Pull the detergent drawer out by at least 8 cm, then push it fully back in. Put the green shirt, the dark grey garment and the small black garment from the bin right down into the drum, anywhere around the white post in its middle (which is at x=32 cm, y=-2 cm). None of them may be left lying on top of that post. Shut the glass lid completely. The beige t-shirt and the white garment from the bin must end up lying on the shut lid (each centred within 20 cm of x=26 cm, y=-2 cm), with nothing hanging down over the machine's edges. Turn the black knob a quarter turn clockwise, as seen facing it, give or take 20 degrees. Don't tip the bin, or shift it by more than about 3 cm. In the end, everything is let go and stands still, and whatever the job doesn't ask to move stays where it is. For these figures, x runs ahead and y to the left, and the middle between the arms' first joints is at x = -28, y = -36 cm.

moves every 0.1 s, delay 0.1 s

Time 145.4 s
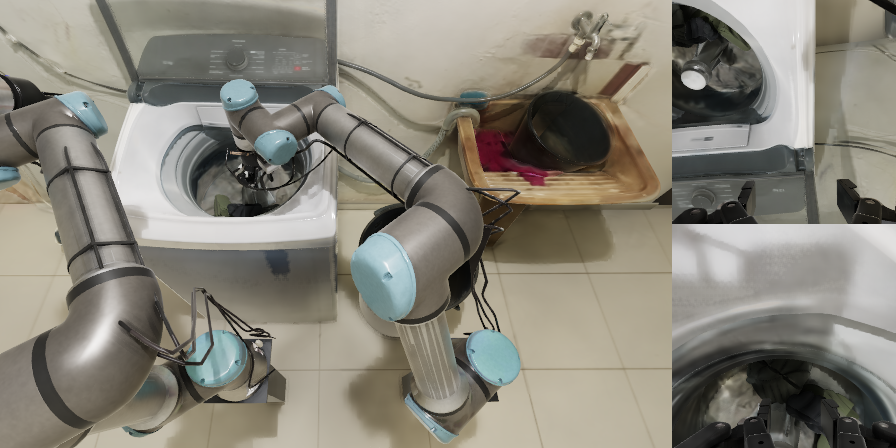C560 R450704398498600502423500436044 L358637401507571570401500510069

R569442493502493505500
R554455494501494504500
R556454494501494504500
R558452494501494504500
R564447493502493504500
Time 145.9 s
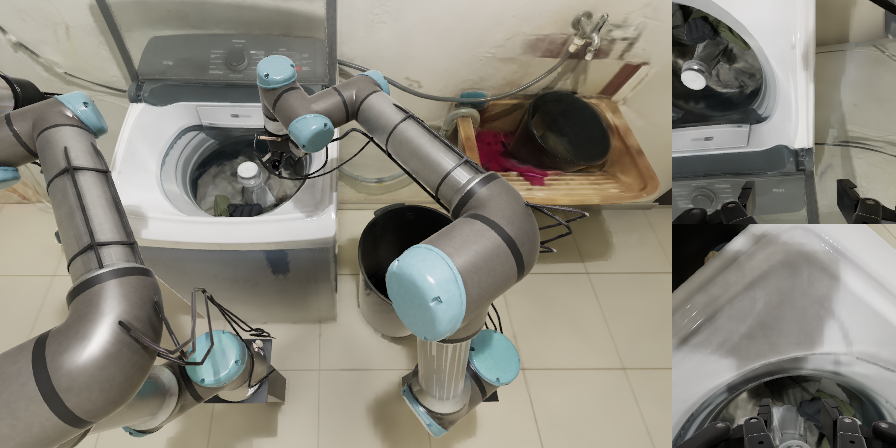C560 R468688397493600503428497431044 L358637401507571570401500510069

R569442493502493505500
R554455494501495503500
R555454494501494504500
R557453494501494504500
R564447493502493504500
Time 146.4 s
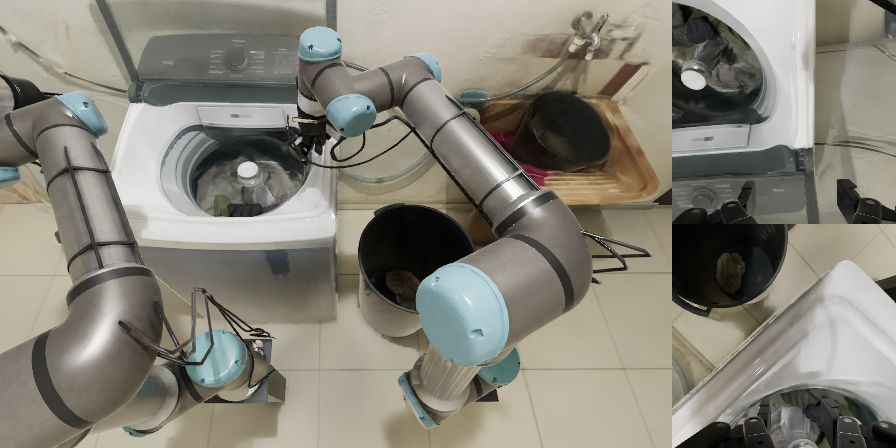C560 R486673396489599504433495426044 L358637401507571570401500510069

R569443493502493505500
R554455494501494504500
R555454494501494504500
R557451494502494504500
R563446494502493504500
